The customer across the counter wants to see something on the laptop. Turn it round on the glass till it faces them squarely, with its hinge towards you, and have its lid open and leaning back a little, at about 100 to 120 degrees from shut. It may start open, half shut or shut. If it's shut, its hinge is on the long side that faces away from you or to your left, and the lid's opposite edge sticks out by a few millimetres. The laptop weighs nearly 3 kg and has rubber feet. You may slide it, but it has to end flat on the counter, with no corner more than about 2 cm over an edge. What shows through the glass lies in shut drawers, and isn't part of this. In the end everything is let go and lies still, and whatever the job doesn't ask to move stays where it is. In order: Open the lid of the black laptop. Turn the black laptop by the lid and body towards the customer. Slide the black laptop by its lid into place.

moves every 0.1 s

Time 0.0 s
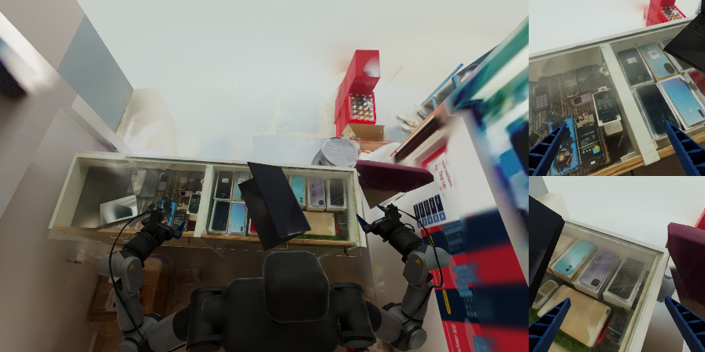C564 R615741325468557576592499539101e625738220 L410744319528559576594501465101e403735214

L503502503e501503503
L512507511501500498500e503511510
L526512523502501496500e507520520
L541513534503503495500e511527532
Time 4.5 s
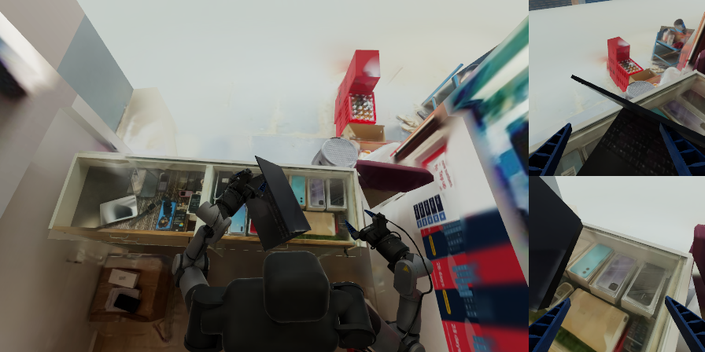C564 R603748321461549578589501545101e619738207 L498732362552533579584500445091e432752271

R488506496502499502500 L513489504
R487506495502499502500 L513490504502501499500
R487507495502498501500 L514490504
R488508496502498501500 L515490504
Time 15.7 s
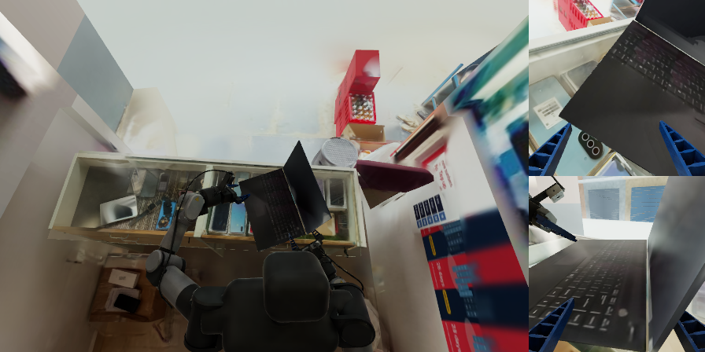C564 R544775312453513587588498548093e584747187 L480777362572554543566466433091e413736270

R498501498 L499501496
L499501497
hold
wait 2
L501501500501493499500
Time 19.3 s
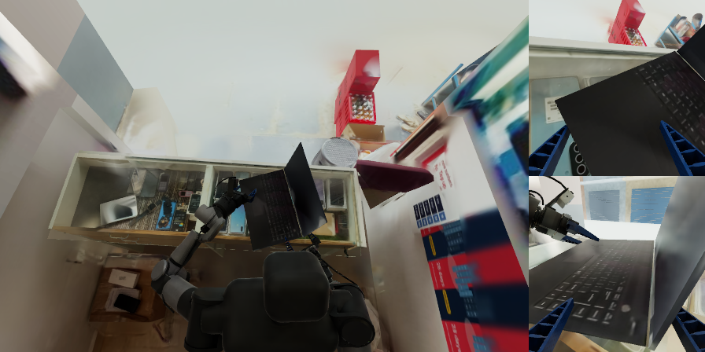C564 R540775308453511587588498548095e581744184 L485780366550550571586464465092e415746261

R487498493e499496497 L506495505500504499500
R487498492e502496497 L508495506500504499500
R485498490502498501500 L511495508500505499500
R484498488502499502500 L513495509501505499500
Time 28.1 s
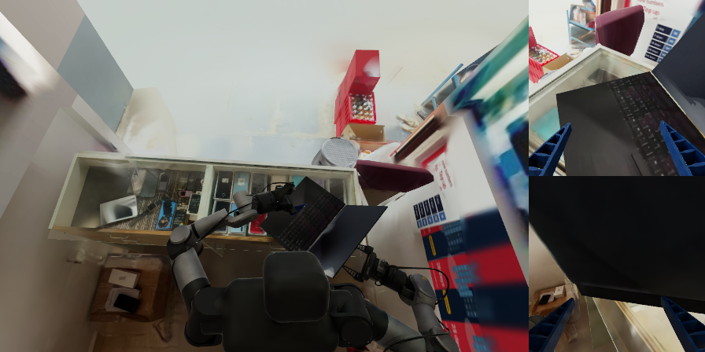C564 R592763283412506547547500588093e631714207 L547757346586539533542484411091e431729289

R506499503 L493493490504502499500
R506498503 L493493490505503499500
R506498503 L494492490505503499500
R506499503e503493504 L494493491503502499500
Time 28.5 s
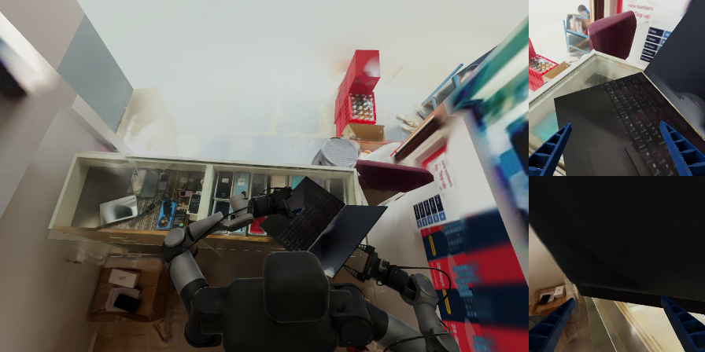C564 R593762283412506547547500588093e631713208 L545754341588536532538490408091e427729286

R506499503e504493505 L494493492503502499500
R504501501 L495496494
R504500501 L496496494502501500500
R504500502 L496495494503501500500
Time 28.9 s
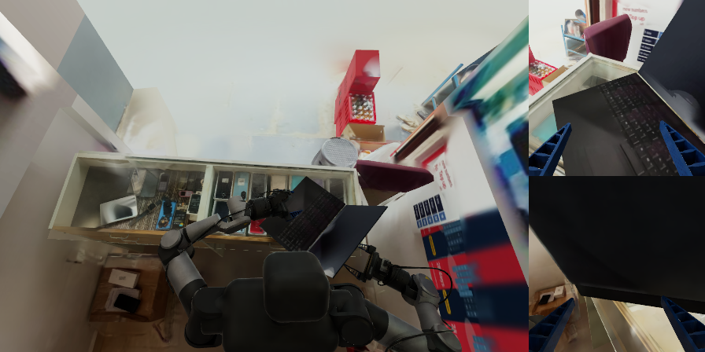C564 R594762283412506547547500588093e632712209 L543752338589534531536493407091e424728285

R504500503 L496495495503501499500
R504499503 L496496495502501499500
R504499503 L497497495502501500500
R504500503 L497496496502501500500
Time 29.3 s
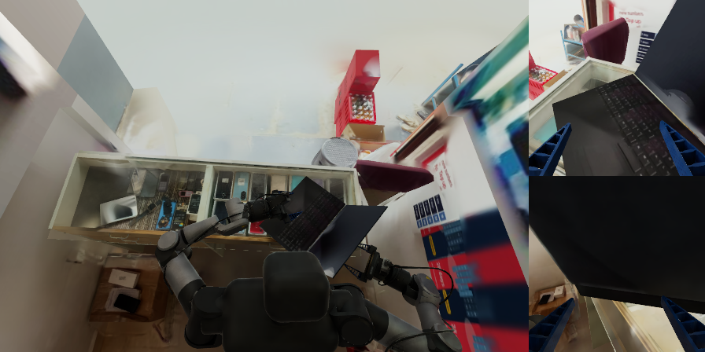C564 R594761283412506547547500588093e632711209 L542750336589533531534496406091e422728284

R504500503 L497497496502501499500
R504499503e503495504 L497497497
R504499503e503494504 L497498497501501500500
R503501501 L497497497
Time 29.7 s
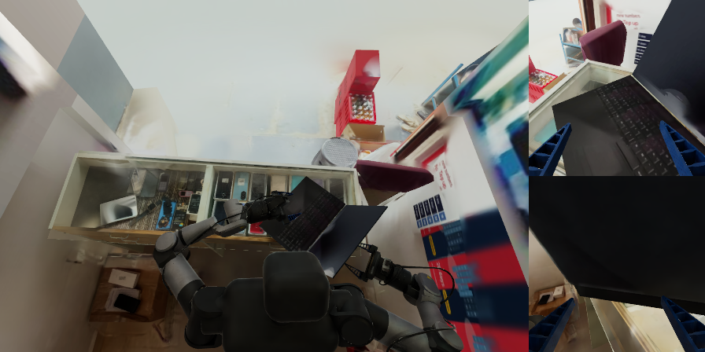C564 R595761283412506547547500588093e633710210 L541749334590531530533497406091e420728283

R503501501 L498497497502501500500
R504501502 L498497497
R504501502 L497498497
R503500503 L497498497501500499500
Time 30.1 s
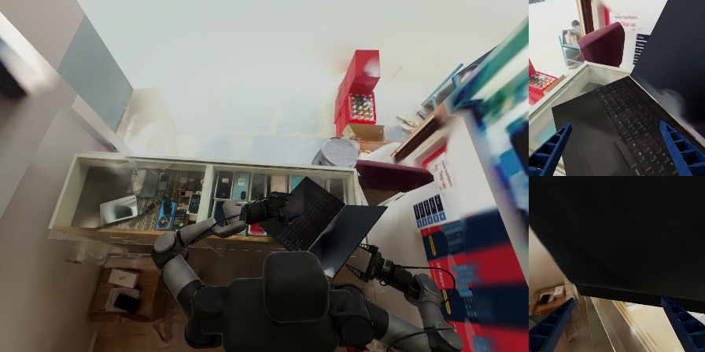C564 R596761283412506547547500588093e633710210 L541748333590531530532499405091e419727282

R503500503 L497498497502501499500
R503500503 L498498497
R503500503 L498498497501501500500
R503500503 L498499498
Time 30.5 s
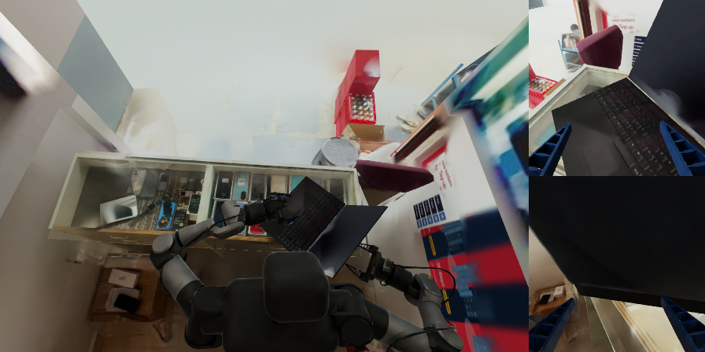C564 R596761283412506547547500588093e633710210 L540746332591529529530501405091e418727281

R503500503
R502500502
R502500502
R501500502
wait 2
L500503497e500503498
L501509492500501501500e500509495
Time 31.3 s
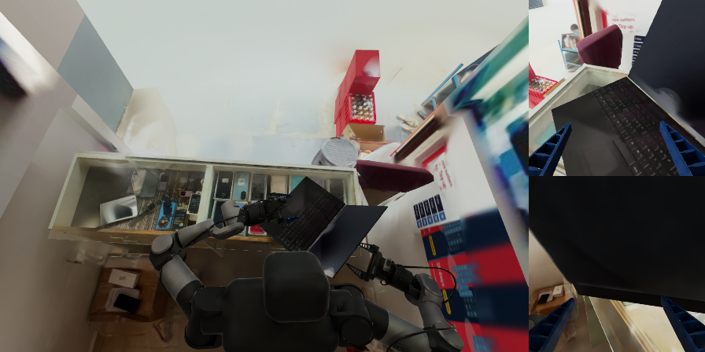C564 R596761283412507547547500588093e633710210 L540748331591529529530501405091e417728280

L502516485501503501500e501517491
L503521478501505501500e502525486
L503526471500506501500e503532480
L503527466501507500500e504536473
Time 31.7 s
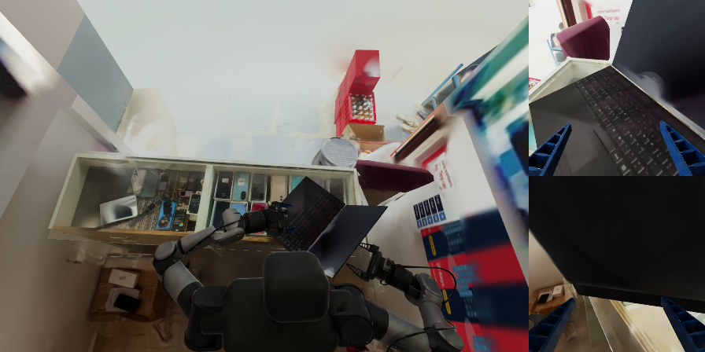C564 R596761283412507547547500588093e633710210 L541757321592531522522505403091e418738273

L502526463501507499500e505538467
L501524462501506498500e506538461
L500520462502506497500e508536455
L499517463503505496500e510533451
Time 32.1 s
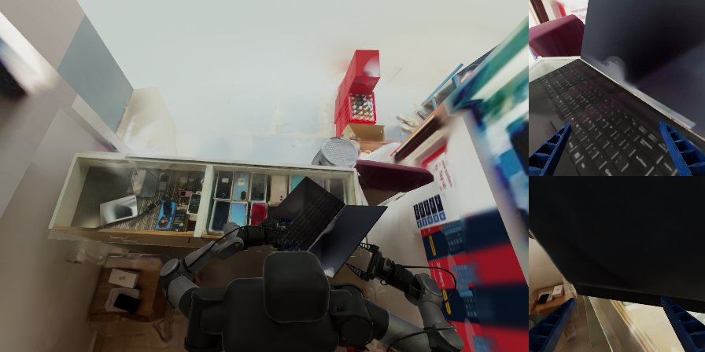C564 R596761283412507547547500588093e633710210 L541767304595528514512510401091e422753257

L498513466504503495500e512528448
L497510468504502496500e513523448
L496507473504501496500e514518450
L495505478505500496500e515513453
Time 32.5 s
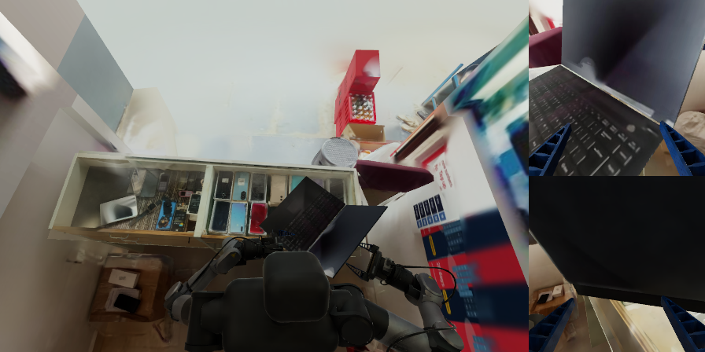C564 R596761283412507547547500588093e633710210 L540771292597522512508517402091e427761237

L495504482504500497500e514508459
L495503486503499498500e512505467
L496501491502499498500e509502474
L497501495e506501485
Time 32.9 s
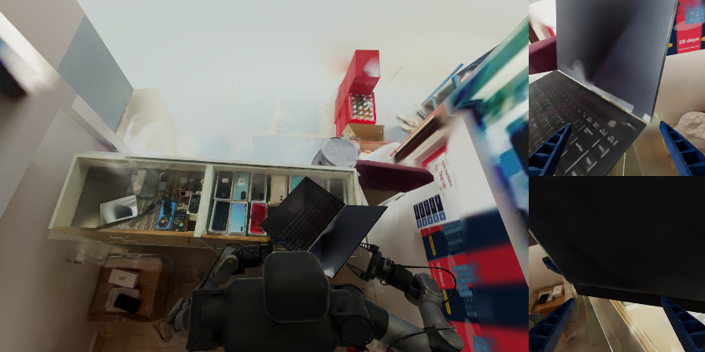C564 R596761283412507547547500588093e633710210 L538772286597519513509522403091e431764225

Le502500494
hold
hold
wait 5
L506499498501498500500
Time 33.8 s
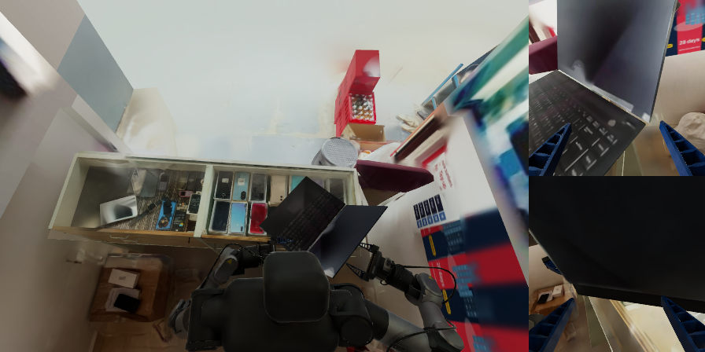C564 R596761283412507547547500588093e633710210 L538772286597518514510522403091e432764223

L511499497501497499500
L515498494500497499500
L510499496
L510498496500498499500
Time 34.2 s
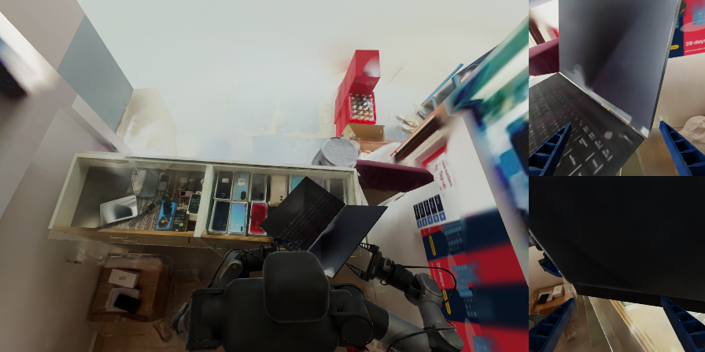C564 R596761283412507547547500588093e633710210 L543771285597517518514523404091e436765220

L512500497500496499500
L515499494500496499500
L510499495
L511499498
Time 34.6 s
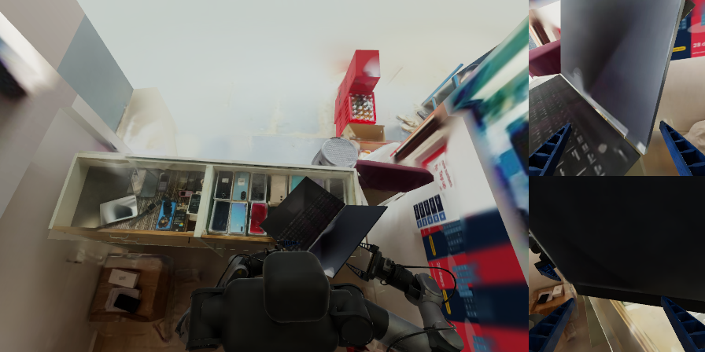C564 R596761283412507547547500588093e633710210 L547771284596517522518523404091e440766217

L513500500500499500500
L515500500500498500500
L510501500e501501505
L510502501e498502511
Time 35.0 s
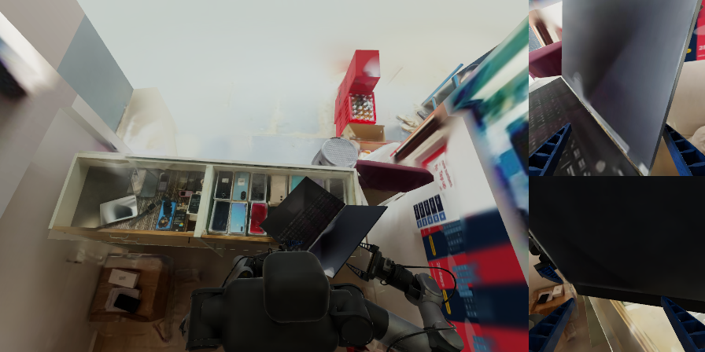C564 R596761283412507547547500588093e633710210 L552771284596516525521523405091e444767217

L513503502
L515502503
L510501501
L509502503e499502514
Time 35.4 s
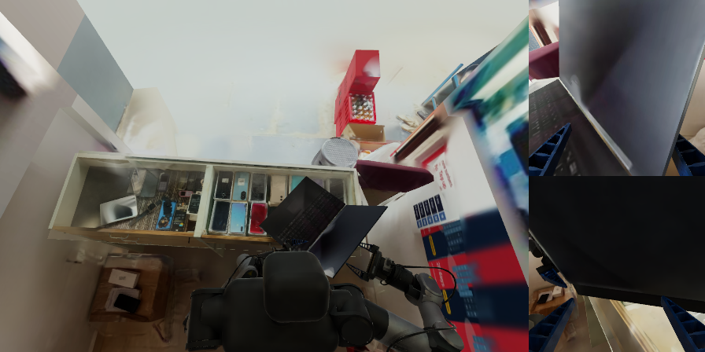C564 R596761283412507547547500588093e633710210 L557771286596516525521523405091e446768220

L512503505e499503518
L509503503
L502502502
L497501503
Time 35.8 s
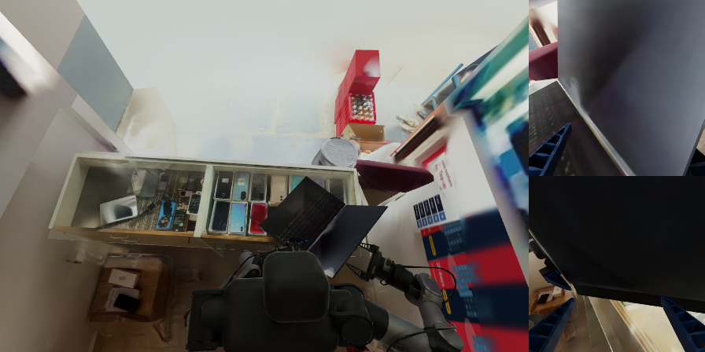C564 R596761283412507547547500588093e633710210 L559771287596516524520523405091e445768225

L495502505e488498512
L494502506e486498513
L493502506
L492501509
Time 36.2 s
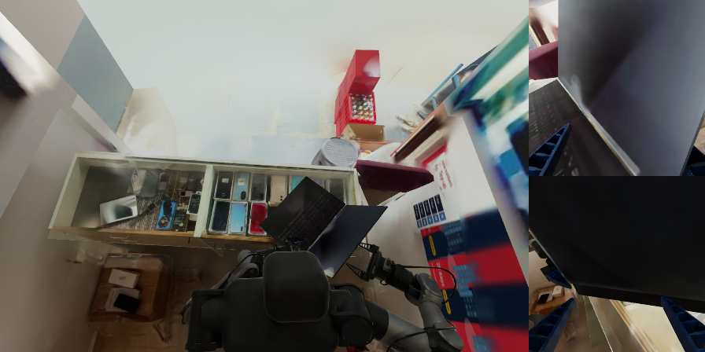C564 R596761283412507547547500588093e633710210 L557771288596516523519522404092e441768228

L489501511
L487501513500498500500
L485501514
L485501514
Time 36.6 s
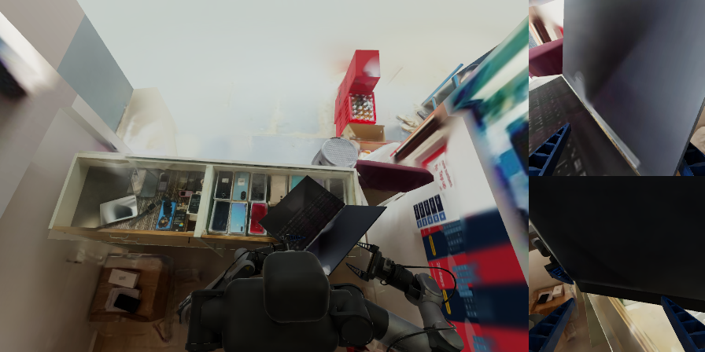C564 R596761283412507547547500588093e633710210 L553772290596516522519521404093e438767230

L484500514
L485500514
L485500515500498501500
L485500515
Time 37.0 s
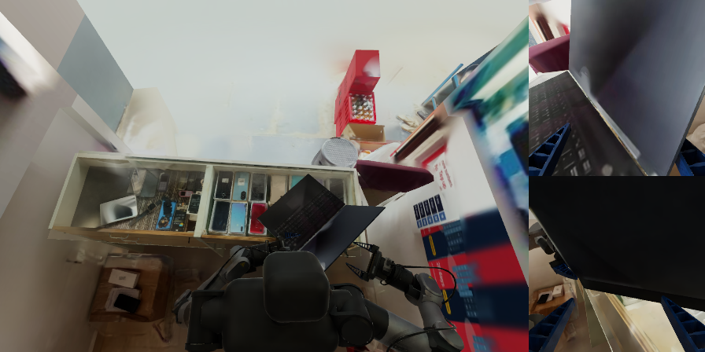C564 R596761283412507547547500588093e633710210 L548772293596517523519520404093e434765232

L484500515
L485499515
L485499515501497500500
L485499515501497500500
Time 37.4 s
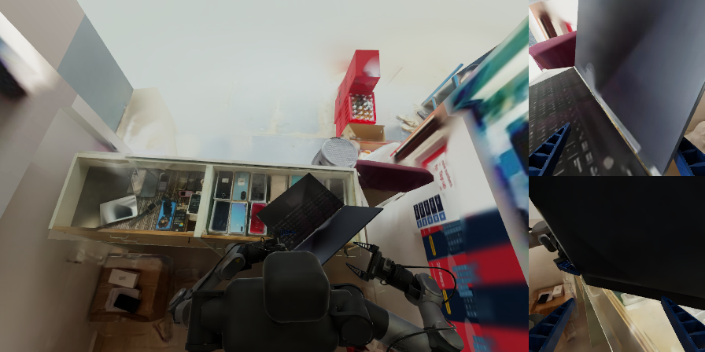C564 R596761283412507547547500588093e633710210 L543772296596517523520520404093e430763233

L485499515
L486498515500498500500
L486498516
L486498516
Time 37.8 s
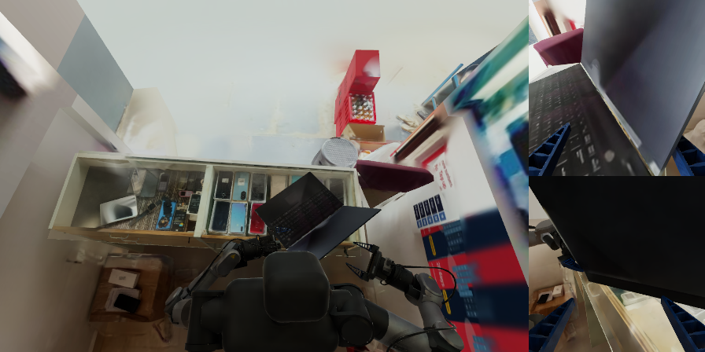C564 R596761283412507547547500588093e633710210 L538773299596518523520519404093e427762234

L486498516501497499500
L486498516
L485498516
L485498516500498500500
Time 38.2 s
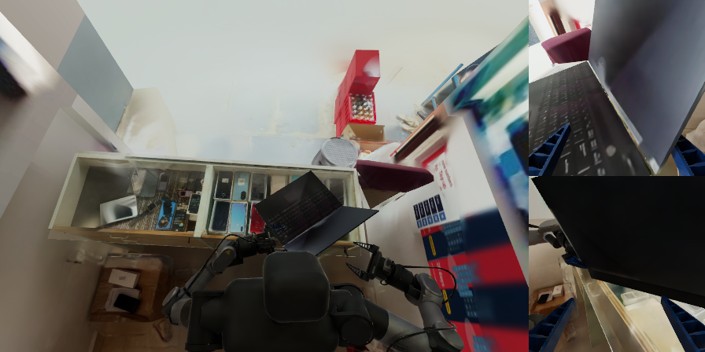C564 R596761283412507547547500588093e633710210 L533773303596517524521518404093e425761235

L486498516
L487497516
L487497516500498500500
L486497516
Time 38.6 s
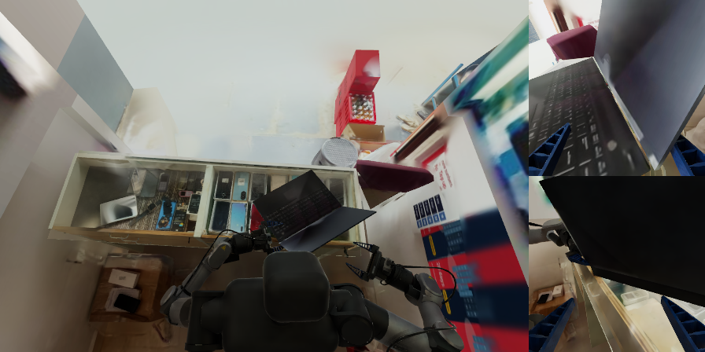C564 R596761283412507547547500588093e633710210 L529773306595518524521517404093e423760236

L486496516
L487497516
L487497516500497500500
L486497516
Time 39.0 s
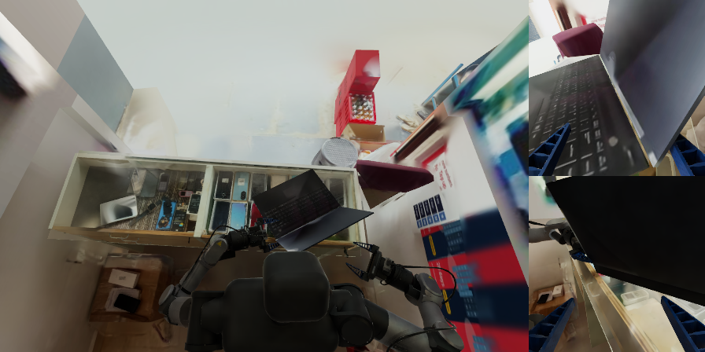C564 R596761283412507547547500588093e633710210 L524773310595518525522517404093e422759238

L486496517
L487496516
L487496517
L487497517500498499500
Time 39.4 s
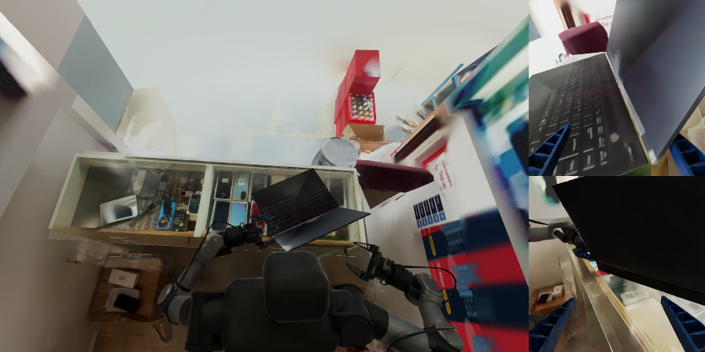C564 R596761283412507547547500588093e633710210 L520773314595518525522516404093e421758239

L487497517
L487496516
L487496517
L487496517500498500500
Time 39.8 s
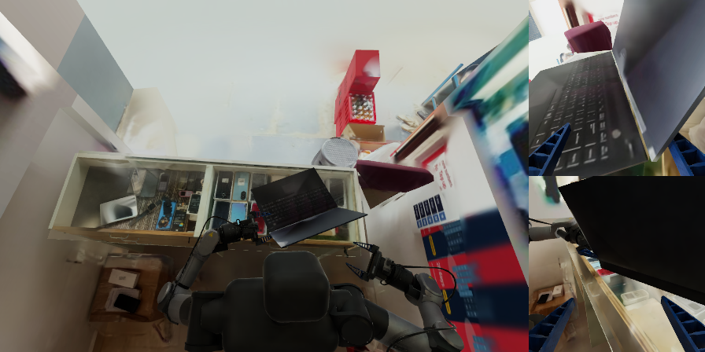C564 R596761283412507547547500588093e633710210 L515773318595518525523516404093e421757241

L487496517
L488496517
L488496518500497499500
L487496518
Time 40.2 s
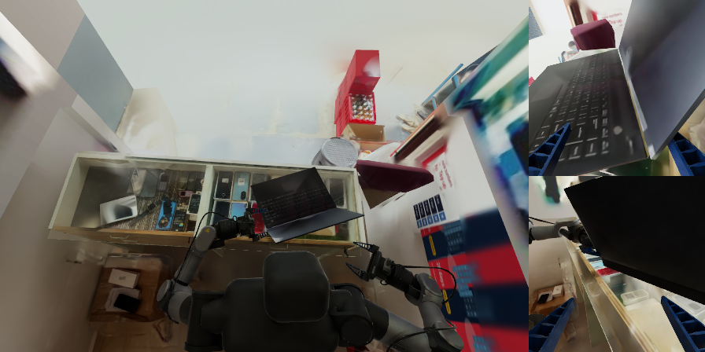C564 R596761283412507547547500588093e633710210 L511774322595518526524514404093e420757244

L487496518
L488496518
L488496518
L488496518
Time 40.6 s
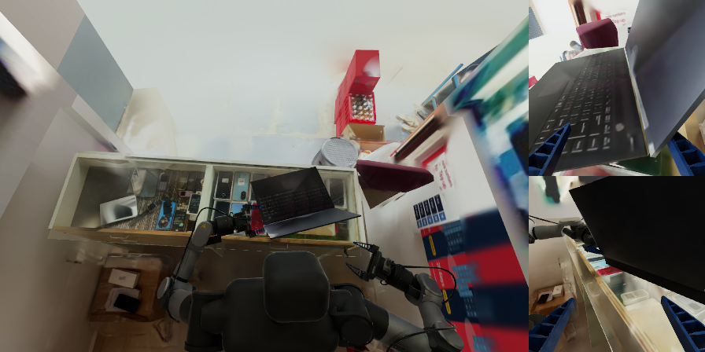C564 R596761283412507547547500588093e633710210 L507774327595518526524514404093e420756247

L488496519500498500500
L489496518
L489495519
L488495519500497500500
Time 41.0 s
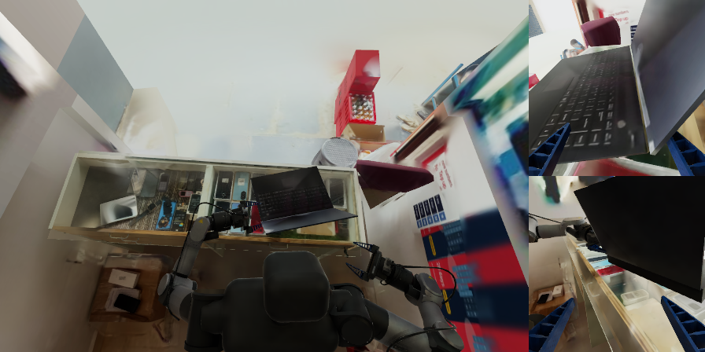C564 R596761283412507547547500588093e633710210 L504774331595519526524513404093e420755250

L488495519500497499500
L489495518
L490495518
L489495519
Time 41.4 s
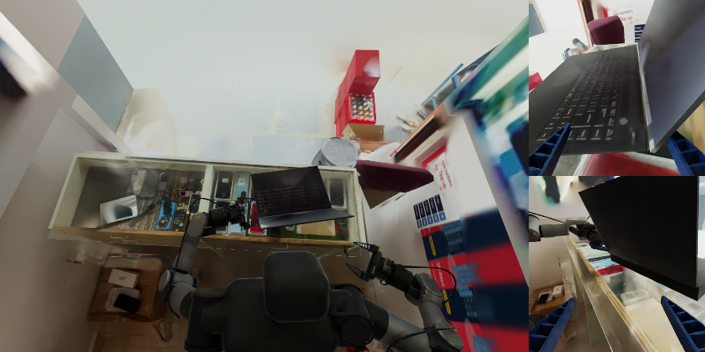C564 R596761283412507547547500588093e633710210 L500774336595519527525512404093e421754254

L489495519500497500500
L489495519500497500500
L492494514
L493494514
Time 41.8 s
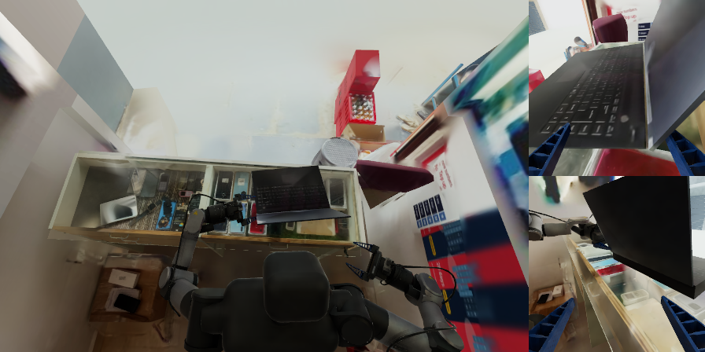C564 R596761283412507547547500588093e633710210 L498774340594519527526512404093e421753257

L493494515
L492494516
L493494515
L494494514500498499500
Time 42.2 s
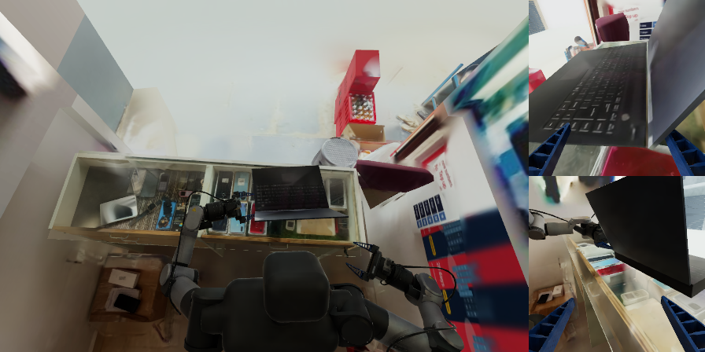C564 R596761283412507547547500588093e633710210 L496774343594520527526511404093e422752260

L494494514
L495494512
L496494511
L496494511
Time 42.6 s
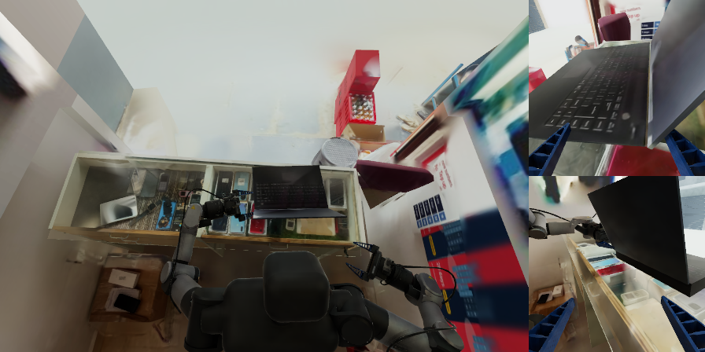C564 R596761283412507547547500588093e633710210 L495774345594520528526511404093e422751262

L496494512
L496494511
L496494511
L496494511501497499500
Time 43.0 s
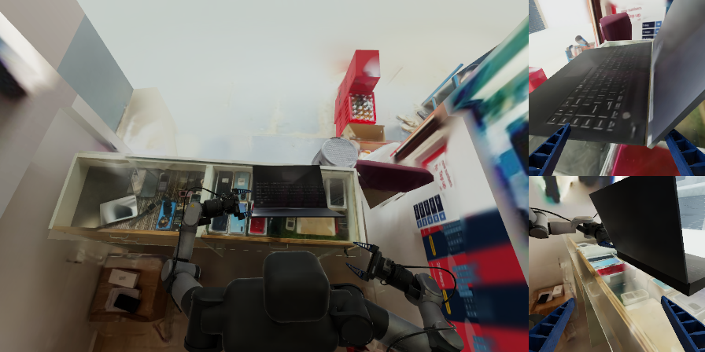C564 R596761283412507547547500588093e633710210 L494774347594520528526511404093e423751264

L495494511501497499500
L495494511
L496494511
L496494511
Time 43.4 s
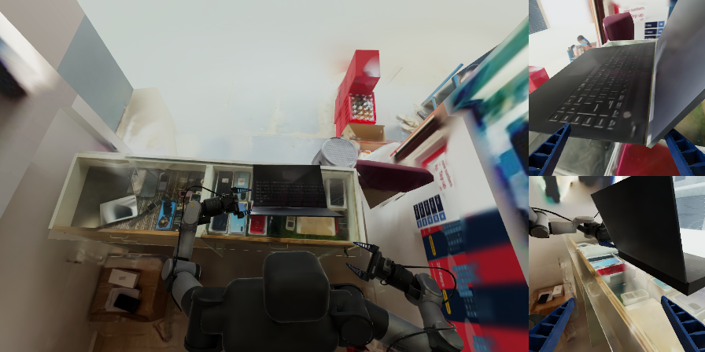C564 R596761283412507547547500588093e633710210 L493774349594520529527510404093e423750265

L496494511
L496494511
L496494509
L497494507
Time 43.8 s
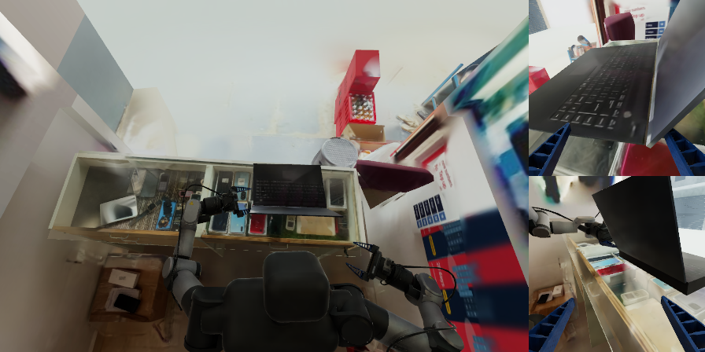C564 R596761283412507547547500588093e633710210 L492774350594519529527510404093e424750266

L497494507
L497494507
L498494506
L498494506
L498494506
L498494506
L496492501
L494490496
L492490492
